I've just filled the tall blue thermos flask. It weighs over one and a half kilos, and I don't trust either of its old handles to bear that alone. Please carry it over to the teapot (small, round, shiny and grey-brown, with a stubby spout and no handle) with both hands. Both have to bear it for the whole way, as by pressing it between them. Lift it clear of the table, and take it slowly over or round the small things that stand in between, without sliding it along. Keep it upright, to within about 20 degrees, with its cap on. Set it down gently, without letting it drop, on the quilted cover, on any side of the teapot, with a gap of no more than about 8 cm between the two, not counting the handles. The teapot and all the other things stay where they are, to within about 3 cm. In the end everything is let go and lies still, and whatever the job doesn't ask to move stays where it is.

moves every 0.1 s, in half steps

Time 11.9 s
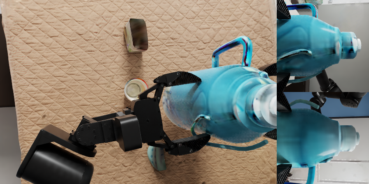C581 R575626246400501498498500600104e674603174 L558626244599501517517500401105e458629156

R479466488501496506490 L498462490503502493490
R483470487503498506490 L502468491503502495490
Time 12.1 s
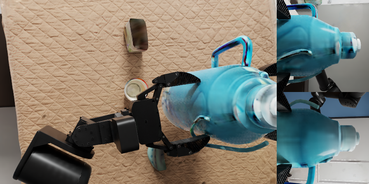C581 R574625246400501498498501600104e674602174 L557625244599501517517500401105e457628156

R486476488503498506490 L504474491
R488478488503496506490 L506476491503502495490
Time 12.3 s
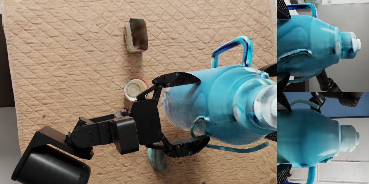C581 R574624246400501498498500600104e675602174 L557624244599501517517500401105e457628156

R488482490503496506490 L507478493503502493490
R488482490501496506490 L509480492503502493490
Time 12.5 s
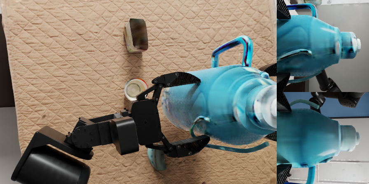C581 R574624246400500498498500600104e674602174 L557624244599501517517500401105e457628155

R488482490 L509480492501502496490
R490484490 L509480492
